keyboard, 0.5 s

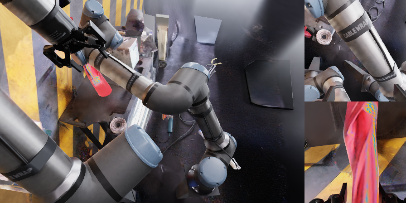R -403 561 723, -54 82 21, -33 2 -94, 46. L -179 320 358, 32 94 13, 91 -34 25, 87. Camera 1850, -2 82 57, 100 2 0

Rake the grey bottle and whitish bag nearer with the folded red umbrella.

R> d176 f8 w32 k5 e13 l7 x39
